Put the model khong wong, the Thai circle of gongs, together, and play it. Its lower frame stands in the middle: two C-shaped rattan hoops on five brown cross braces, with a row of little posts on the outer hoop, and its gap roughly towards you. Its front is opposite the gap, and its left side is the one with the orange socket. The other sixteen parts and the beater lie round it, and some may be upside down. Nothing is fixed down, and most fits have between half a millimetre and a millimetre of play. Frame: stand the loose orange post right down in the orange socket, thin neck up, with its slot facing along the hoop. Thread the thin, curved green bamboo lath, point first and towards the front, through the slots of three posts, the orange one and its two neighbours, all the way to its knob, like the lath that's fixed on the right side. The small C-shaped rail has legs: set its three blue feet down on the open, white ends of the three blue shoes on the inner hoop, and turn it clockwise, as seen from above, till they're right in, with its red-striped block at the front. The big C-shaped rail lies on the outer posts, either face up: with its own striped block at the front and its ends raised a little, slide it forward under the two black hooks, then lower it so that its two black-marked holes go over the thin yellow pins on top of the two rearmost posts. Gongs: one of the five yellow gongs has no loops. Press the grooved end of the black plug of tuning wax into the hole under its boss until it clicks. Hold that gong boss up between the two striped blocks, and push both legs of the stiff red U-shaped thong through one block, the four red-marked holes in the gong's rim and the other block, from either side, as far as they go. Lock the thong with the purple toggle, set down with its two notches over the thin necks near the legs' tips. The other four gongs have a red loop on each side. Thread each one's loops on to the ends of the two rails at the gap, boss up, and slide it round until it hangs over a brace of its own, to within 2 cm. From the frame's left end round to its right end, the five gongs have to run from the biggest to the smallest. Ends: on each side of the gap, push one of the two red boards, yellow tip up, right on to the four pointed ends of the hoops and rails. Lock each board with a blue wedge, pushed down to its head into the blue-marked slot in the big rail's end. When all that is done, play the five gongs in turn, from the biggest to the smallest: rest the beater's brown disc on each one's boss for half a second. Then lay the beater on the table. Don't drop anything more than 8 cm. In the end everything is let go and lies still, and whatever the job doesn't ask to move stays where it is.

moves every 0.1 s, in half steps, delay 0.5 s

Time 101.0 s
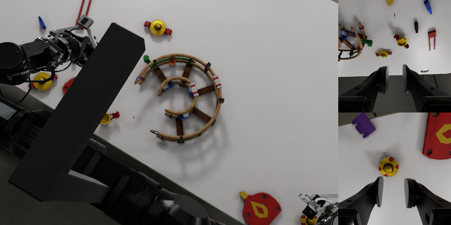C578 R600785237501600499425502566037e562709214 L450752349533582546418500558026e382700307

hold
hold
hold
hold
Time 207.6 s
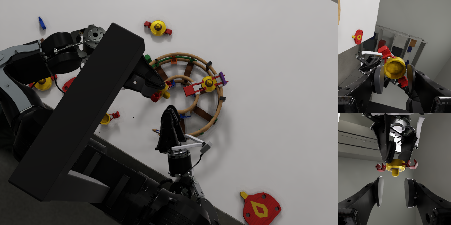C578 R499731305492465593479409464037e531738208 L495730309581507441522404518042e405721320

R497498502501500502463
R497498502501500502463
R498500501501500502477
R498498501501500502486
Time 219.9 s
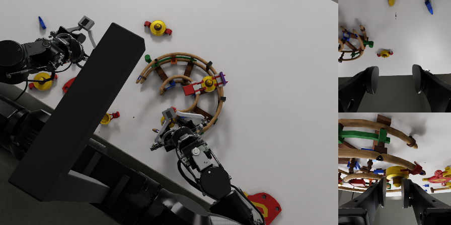C578 R500781304478573564406501466025e542738229 L450752348533582546419500559063e383696308

R521504492494528501500e448518479
R544504488499516503500
R565502492499504498500
R577500497500496496500
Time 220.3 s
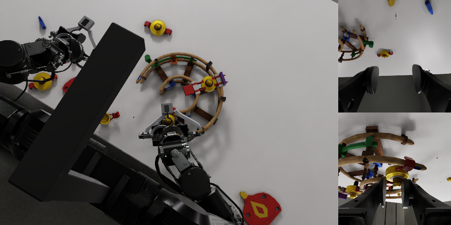C578 R500781304503580560400501503023e532744230 L450752348533582546419500559063e383696308

R568502502499488494500e539482484
R565504504499482491500e540480488
R551504507500478496500
R553504508499476494500
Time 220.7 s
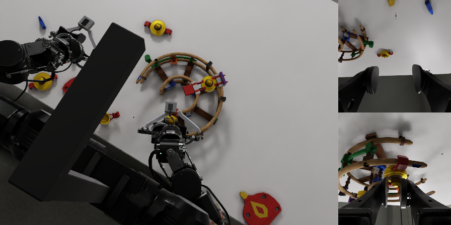C578 R503781302506582557401498512019e527745228 L450752348533582546419500559063e383696308

R558504512500476493500
R559504514501478490500
R557504515499478491500
R556504516499478491500
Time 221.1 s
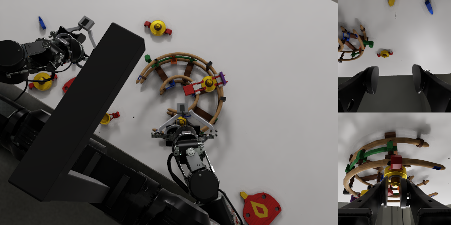C578 R509781302495582557400497495019e534742226 L450752348533582546419500559063e383696308

R555504519499478491500
R551504519499478491500
R548502523500478493500
R545502525501478495500
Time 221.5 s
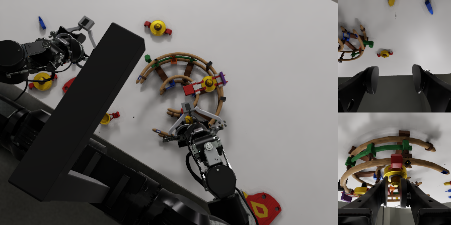C578 R513781304481581555404497472019e542738228 L450752348533582546419500559063e383696308

R545502529500480496500
R542502533499480494500
R536502530500488493500
R528500523501494495500
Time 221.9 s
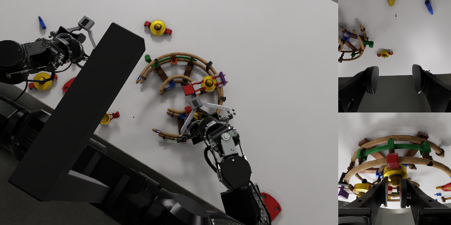C578 R519781307472581551412498453019e548734233 L450752348533582546419500559063e383696308

R517500513e518480515
R511502507e515484510
R511502503
R511500503
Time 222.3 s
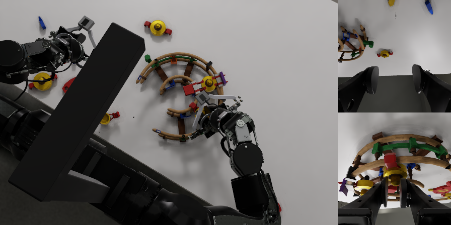C578 R524781312464581546420499440019e551731238 L450752348533582546419500559063e383696308

R510502501
R510502501
R510502501
R509502499
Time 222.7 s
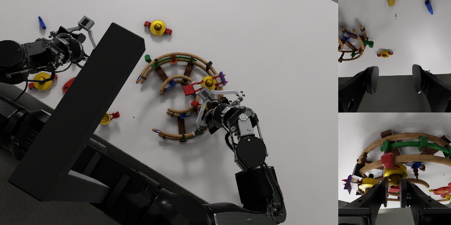C578 R525781313464581546421500438019e553729241 L450752348533582546419500559063e383696308

R507502500
R506502499
R506502499
R506502499
R506502499
R506502499
R506502499
R504502500
R504502500
R504502500
R504500500
R504502500
R504502500
R504502500
R503488498 L499500494497506502495
R501476497 L497500488493510504495
R499450498 L496502477489522509500
R488426507506498506500e529464506 L497502467485532511500
R471398514513496518519e533458501 L495508456484544516500
R464388510513496522519 L495512447483554522500
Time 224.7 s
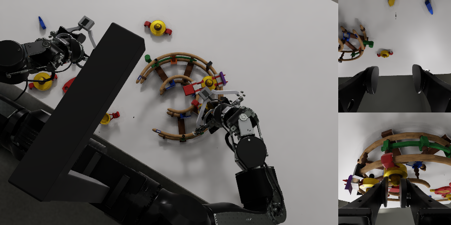C578 R525781313465581546421500439019e554728241 L451752348534583544420501560061e383695308

R454390497518506538510 L497520444484556523500
R443390489523514551500 L504524444486558524500
R440408477525518562500 L507534445489558525500
R435426468524520569500 L511538447494560522500
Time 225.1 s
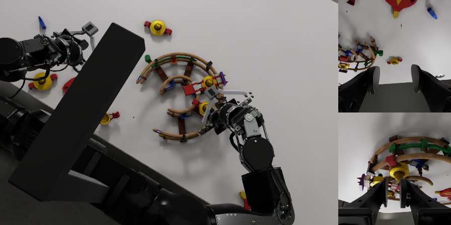C578 R530772312469583546418501443027e557723239 L450753340536590526437502577059e383695309

R437444463522522573500 L512550449497556523500
R435452459523522575500 L512562449500554523500
R434460458524524576500 L513572455500544516500
R431462457523526579500 L512576461498532513500
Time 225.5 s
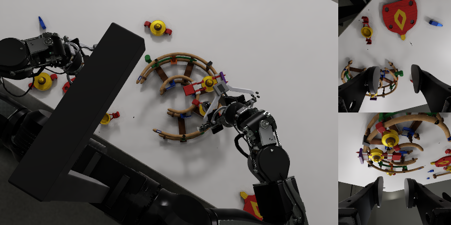C578 R525752311456566560413485453037e561718231 L447759328520598504473502596059e386702310

R434466458521526580500 L504572472498518508500e523532503
R439466459522528582500 L506564478498512504500e518520503
R441468463523528584500 L502540492499506503500
R445470465523530584500 L505526497
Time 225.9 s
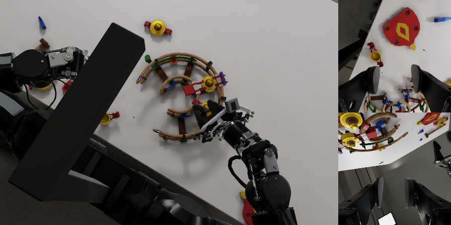C578 R518744306448532579418454465037e556719215 L447771320504600501510499600059e392714312

R455474471522530577500 L503512498
R463476473521530571500 L502506496
R476478482518526559500 L502502496
R480478486516522551500 L502502496e503490512
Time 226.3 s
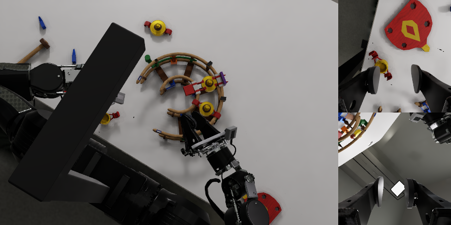C578 R508739299456497590441426468037e544725203 L447783316499600500519500598059e396720312

R493476492513518539500e467512499 Le504488514
R497478495510514529500e489506504 L500498504
R502480499508506518500 L499498505
R509480504507506512500
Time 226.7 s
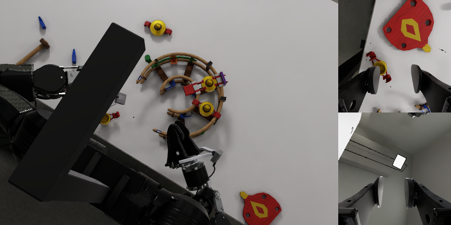C578 R501738293477473594467412467037e529732197 L448784316499600500519500598059e396721312

R512478505507506512500
R511476503507506512500
R511476503507506512500
R511476503507506512500
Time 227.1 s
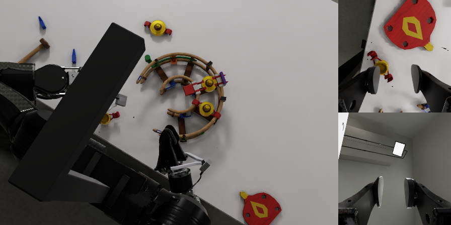C578 R498738291487468594477409466037e523733196 L448785315499600500520501598059e397720313

R506482503506504510500
R504488502504502507500
R503492501
R503494501
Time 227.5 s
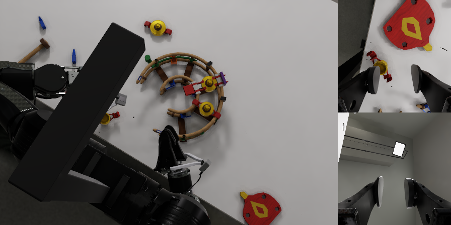C578 R498738291488468594477409466037e523734196 L448785316499600500520500598059e397720313

hold
hold
hold
L505504488
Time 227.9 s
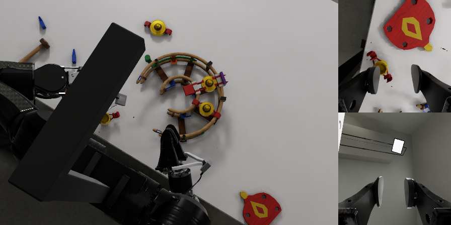C578 R499736292490466594480409465037e523734196 L448785316499600500520500598059e397720314

L507508477
L512522453
L521532432497504499500
L515538443496506500500
L510540466495504499500
L505532488
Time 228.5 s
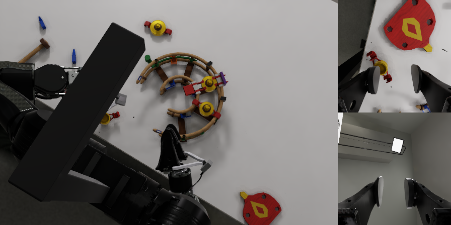C578 R499736292491465593481409464037e523734196 L448786315499600501518499598059e397721313

L502524492
L503512494
L503506494
L504502495500502500460
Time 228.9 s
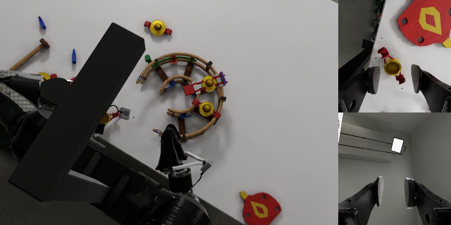C578 R500736292491465593481409464037e523734196 L450792307499600500520500598059e399726310

L503502494500502500460
L503500494499502498460
L503500494499502498465
L502502496500500500465
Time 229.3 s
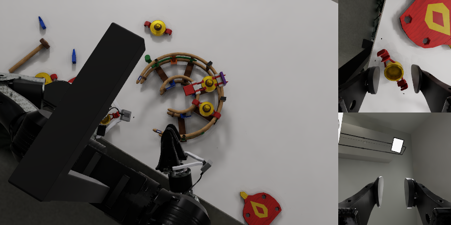C578 R500736292491465593481409464037e523734196 L450795307499600500519500598059e400727310

L502502496498500501465
L502500496
hold
hold
